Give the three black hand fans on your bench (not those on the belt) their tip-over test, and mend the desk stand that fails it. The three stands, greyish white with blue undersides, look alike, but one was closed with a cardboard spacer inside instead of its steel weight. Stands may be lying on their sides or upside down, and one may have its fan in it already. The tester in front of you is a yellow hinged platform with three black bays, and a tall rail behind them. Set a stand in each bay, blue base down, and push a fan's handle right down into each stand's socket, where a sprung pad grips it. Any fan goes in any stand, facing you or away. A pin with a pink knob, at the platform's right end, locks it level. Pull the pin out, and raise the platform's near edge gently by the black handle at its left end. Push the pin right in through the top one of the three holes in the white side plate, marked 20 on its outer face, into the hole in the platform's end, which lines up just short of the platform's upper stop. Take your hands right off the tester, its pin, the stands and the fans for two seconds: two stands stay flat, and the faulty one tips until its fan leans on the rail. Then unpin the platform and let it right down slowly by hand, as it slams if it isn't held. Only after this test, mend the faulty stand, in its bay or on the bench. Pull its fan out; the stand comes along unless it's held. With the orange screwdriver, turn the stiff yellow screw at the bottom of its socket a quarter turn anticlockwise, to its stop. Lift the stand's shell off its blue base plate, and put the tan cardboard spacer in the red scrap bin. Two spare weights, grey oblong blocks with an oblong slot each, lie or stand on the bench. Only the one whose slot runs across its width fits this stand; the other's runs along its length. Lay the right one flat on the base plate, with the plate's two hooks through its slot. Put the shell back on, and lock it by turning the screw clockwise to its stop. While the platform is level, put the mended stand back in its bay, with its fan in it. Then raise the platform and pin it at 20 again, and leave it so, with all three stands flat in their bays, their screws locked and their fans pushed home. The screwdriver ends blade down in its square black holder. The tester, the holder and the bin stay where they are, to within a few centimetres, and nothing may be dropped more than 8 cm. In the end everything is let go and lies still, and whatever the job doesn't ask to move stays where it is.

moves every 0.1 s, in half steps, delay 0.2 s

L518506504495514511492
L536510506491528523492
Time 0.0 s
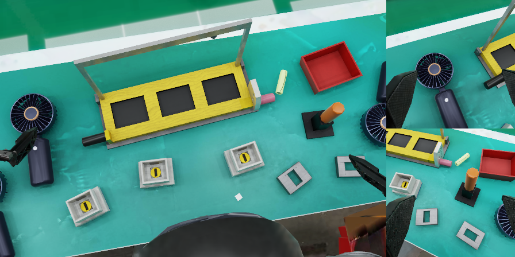C575 R569636282454560566584506553083e582627217 L429641291521562576598493479082e435629223

L561518509487550540500
L576520510485562548500
L582524508486568552500
L583528504486570552500
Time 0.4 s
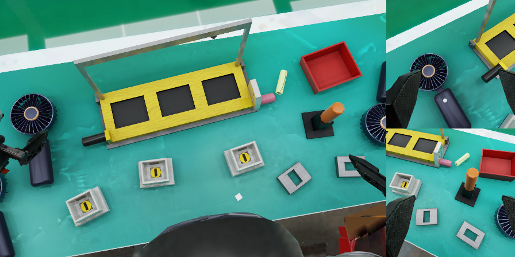C575 R569636282454560566584506553083e582627217 L436643292525569568592506461075e433626224

L580532497488570553500
L576534490488572553500
L573538483491572551500
L568536478493574550500
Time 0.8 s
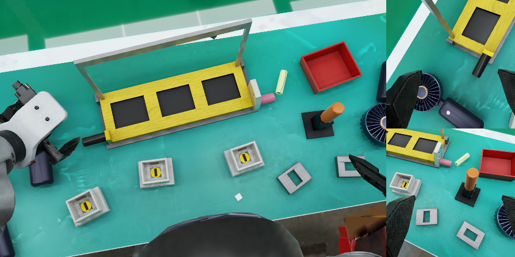C575 R569636282454560566584506553083e582627217 L450646293526582551562526426075e431619228

L565538473496576546500
L559536472498576547500
L556534469498576545500
L554532469501578543500
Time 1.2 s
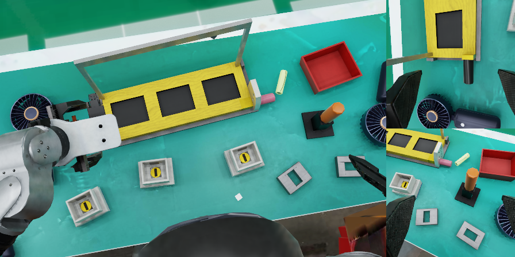C575 R569636282454560566584506553083e582627217 L462652290522590537515534407075e430615234

L550532466501580541500
L548530468504582540500
L544528467504582538500
L542526466504582538500
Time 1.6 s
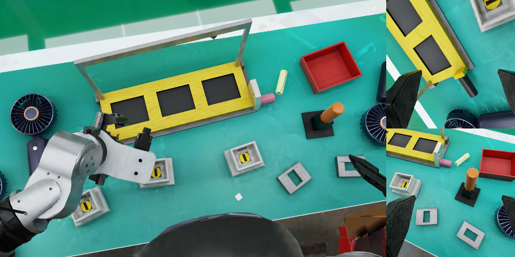C575 R569636282454560566584506553083e582627217 L471657284514595528463531413075e432615240

L536524467504582538500
L533522470504582536500e518492541
L526520475502580535500e520486541
L522520474501576535500
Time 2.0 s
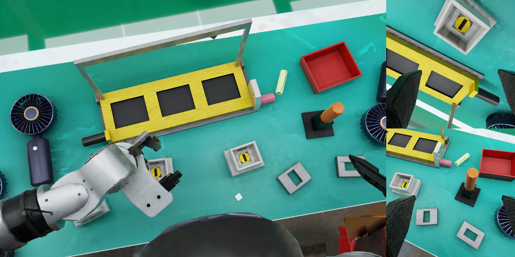C575 R569636282454560566584506553083e582627217 L479662278506597525420520443075e435616246

L515518479500560529500
L506512489503546525500
L500504498503526515500
L502500502503512507500e506486511
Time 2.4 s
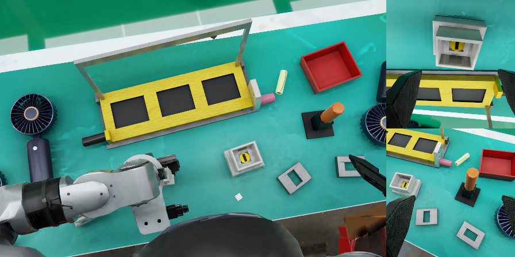C575 R569636282454560566584506553083e582627217 L482665274499597524402504481075e438614252

L499498504e501486506
hold
L504500499
L506498501
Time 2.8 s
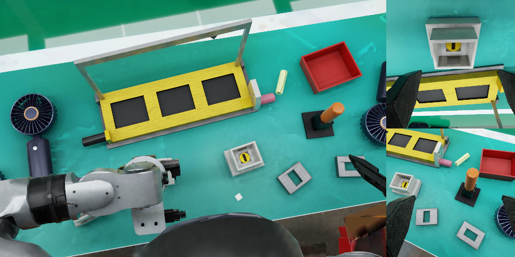C575 R569636282454560566584506553083e582627217 L482665274496597525401498489075e439613254

L505498503
L505498503
L505498503
L505498503
L503498503
L502498502
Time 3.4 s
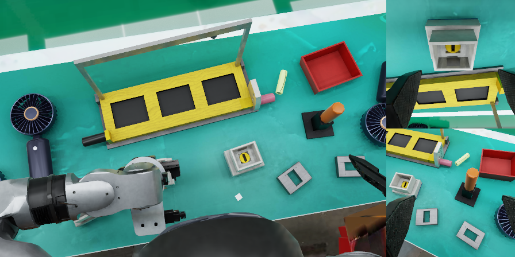C575 R569636282454560566584506553083e582627217 L482665274496597525401499489075e439613254

hold
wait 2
L504518501
L508538500500498500500
L505552505
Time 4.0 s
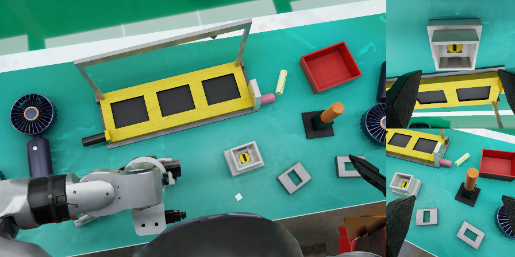C575 R569636282454560566584506553083e582627217 L482665274496597525401499490075e439614254

L500556510
L497544512
L498532508e507502508
L499514506e505494507
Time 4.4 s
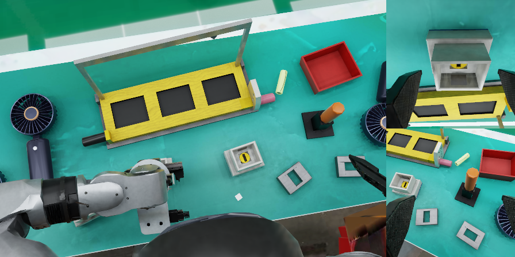C575 R569636282454560566584506553083e582627217 L483674274496597525401499488075e441617254

L500508502
hold
hold
hold
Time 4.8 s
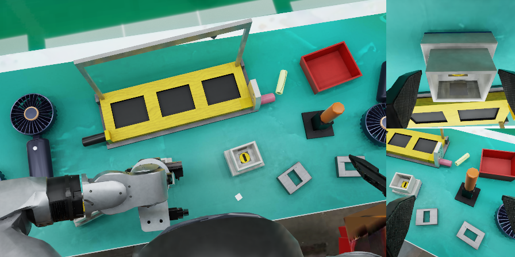C575 R569636282454560566584506553083e582627217 L483676275496597525401499488075e441618255

hold
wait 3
L500500498500500500460
L500500498500500500460
L500500500500500500460
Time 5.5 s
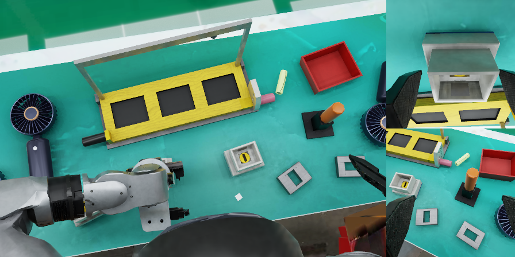C575 R569636282454560566584506553083e582627217 L483677275496597525401499489068e442618255

L498500498500500500460
L498500498500500500460
L498500498500500500460
L500492502
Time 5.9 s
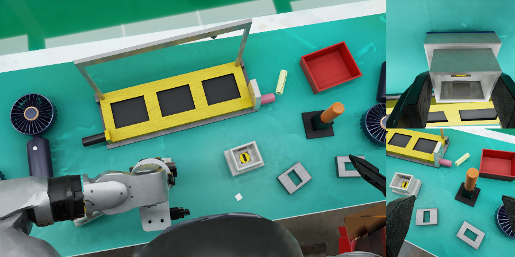C575 R569636282454560566584506553083e582627217 L483676276496597526401499488049e442618255

L501486504502500498490
L501474504
L503462507
L503456505
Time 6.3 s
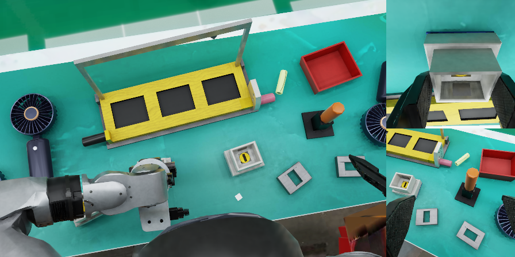C575 R569636282454560566584506553083e582627217 L483676276496597526401499488049e441617255

L504456501
L514456540500498500490e516460528
L523454581498494502490e538454549
L529464619498488502490
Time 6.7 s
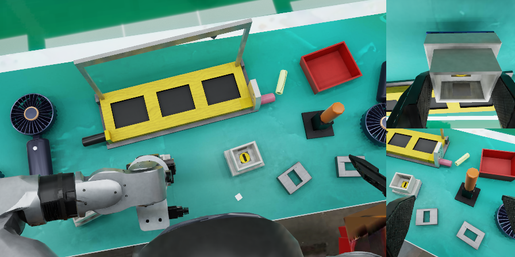C575 R569636282454560566584506553083e582627217 L483669277496596527401499489049e442614256

L529474627496484499490
L531476632499482496490
L526476626501482496490
L515480600501482496490
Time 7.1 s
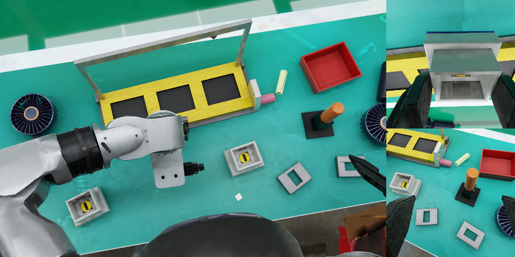C575 R569636282454560566584506553083e582627217 L489665295494596526401498485049e451608265

L512480576499484496490
L503492544498490498490
L501500525501494496490
L495502513
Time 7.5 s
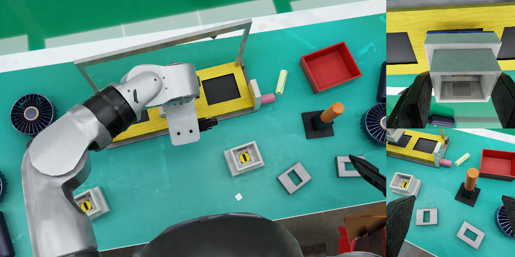C575 R569636282454560566584506553083e582627217 L493664310493597523402498478049e463607271

L500502510
L500498510
L502498511
L502494511
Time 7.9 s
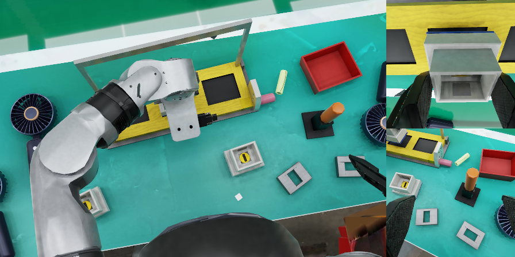C575 R569636282454560566584506553083e582627217 L493666311494597522403499476049e465608271

L502490511
L500488510
L500486510
L500488510
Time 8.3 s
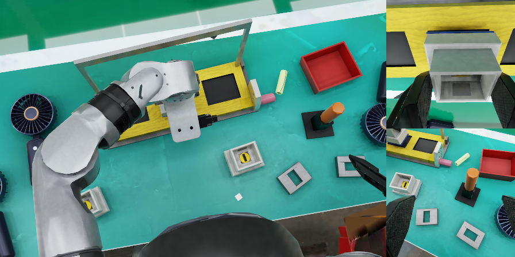C575 R569636282454560566584506553083e582627217 L493667311494597522403499477049e465609271

L500488510
L500486510
L500486510
L500488510
L500486510
L500486510
L500488510
L500486510
L500486510
L500486510
L500490516506496501490
L499494522510494502490
L499502522508494502490
L499508516506496501490
L500506508
L496498507
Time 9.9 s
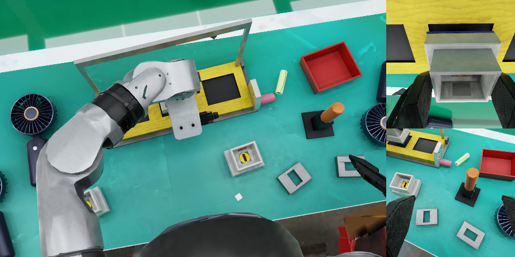C575 R569636282454560566584506553083e582627217 L493668313492597525403499475049e466609271

L498500508
L501504506
L499506506
L501502506
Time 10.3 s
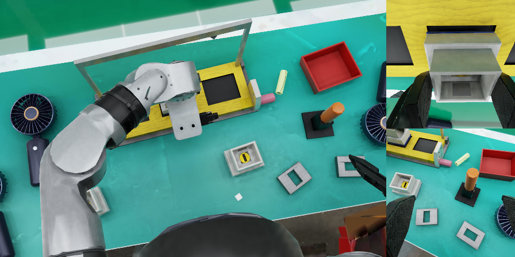C575 R569636282454560566584506553083e582627217 L493670313492597525403499474049e467610271

L498504502500500500490
L498506498
hold
hold
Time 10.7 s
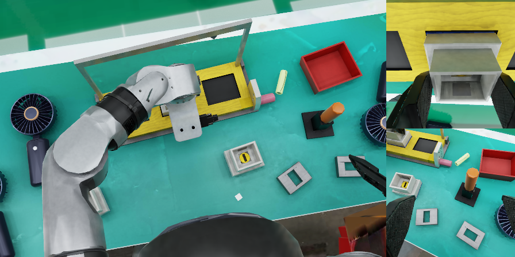C575 R569636282454560566584506553083e582627217 L493672312492597524403499474049e467611271

hold
hold
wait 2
R487506503505484489492 L498500502500500502526
R474512505509468479492 L498500502500500502526
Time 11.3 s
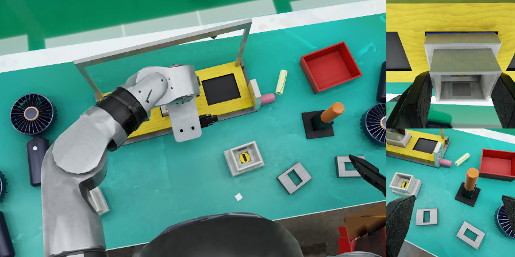C575 R569636282454560566584506553083e582627217 L493672312492597525403499474049e467611271

R458522507514448464495 L503470495500500500522
R445526508518436455500 L509442486
R439532507523428450500 L499424467500500490500
R440534503523426450500 L494428445496502483500
